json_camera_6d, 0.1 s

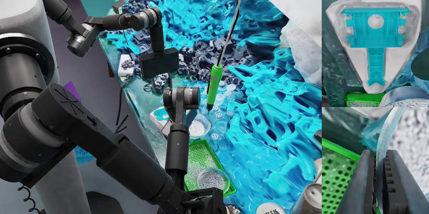R 90 95 1264, 24 43 87, 57 -79 23, 4. L 6 -79 1352, 10 84 53, 92 -28 28, 59. Camera 1026, 0 -72 -69
{"right": {"position": [0.090, 0.095, 1.264], "rotation": [-0.785, -0.437, 0.438, 0.569, -0.788, 0.234], "gripper": 0.004}, "left": {"position": [0.006, -0.079, 1.352], "rotation": [-0.385, -0.460, 0.800, 0.918, -0.282, 0.280], "gripper": 0.059}}

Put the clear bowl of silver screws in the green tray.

{"right": {"position": [0.085, 0.102, 1.256], "rotation": [-0.740, -0.470, 0.481, 0.618, -0.757, 0.211], "gripper": 0.000}, "left": {"position": [0.006, -0.079, 1.352], "rotation": [-0.387, -0.459, 0.800, 0.917, -0.284, 0.281], "gripper": 0.060}}
